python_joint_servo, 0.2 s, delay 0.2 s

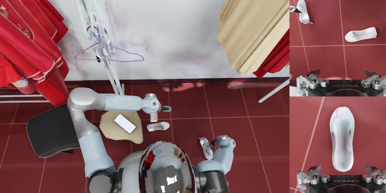R joints -70 71 60 63 140 21 58, 228 -514 152, 18 6 -98, -35 94 0, 103. L joints 140 69 -93 -106 16 -2 44, 413 -88 527, 19 -33 -93, 12 94 -31, 103. Camera 52 47 1631, 39 -1 -92, -3 -100 0
right.servo_j([-1.220, 1.230, 1.039, 1.107, 2.446, 0.370, 1.007])
right.gripper.move(0.103)
left.servo_j([2.449, 1.211, -1.622, -1.851, 0.279, -0.031, 0.774])
left.gripper.move(0.103)

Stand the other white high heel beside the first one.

right.servo_j([-1.168, 1.222, 1.028, 0.896, 2.448, 0.245, 0.906])
left.gripper.move(0.104)
